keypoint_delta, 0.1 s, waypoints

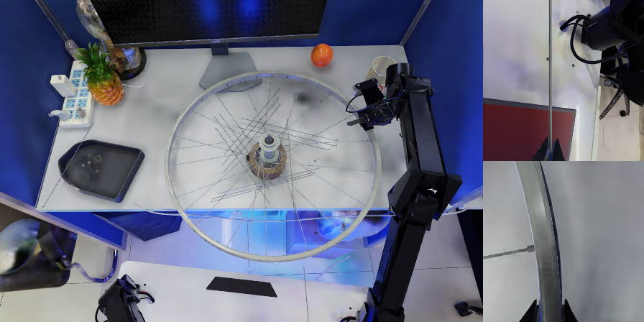R 341 816 486, -10 96 27, 94 0 34, 13. L 127 756 -186, 52 73 45, 81 -59 3, 1. Camera 886, -2 91 41, 100 2 0

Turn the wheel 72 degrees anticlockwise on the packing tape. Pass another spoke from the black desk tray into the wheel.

R501500501512500503488500495 L519493556477513506482505506
